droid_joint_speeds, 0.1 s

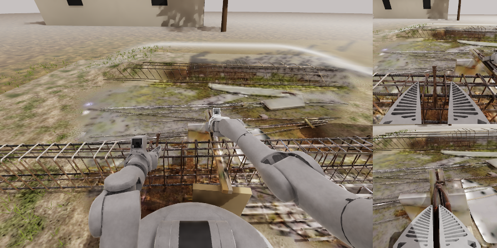R joints -10 -3 -26 -48 33 -30 -22, 812 -136 361, 78 -2 -62, -3 -100 -1, 11. L joints 79 -22 12 -145 36 55 -15, 506 184 476, 86 4 -50, 4 -100 0, 70. Base. Camera 42 23 978, 79 0 -62, 0 -100 0

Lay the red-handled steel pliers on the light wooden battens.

[0.00, 0.01, -0.01, 0.02, -0.01, 0.05, 0.00, 0.80, 0.00, 0.00, 0.00, 0.00, 0.00, 0.00, 0.00, 0.40, 0.000, 0.000, 0.00]
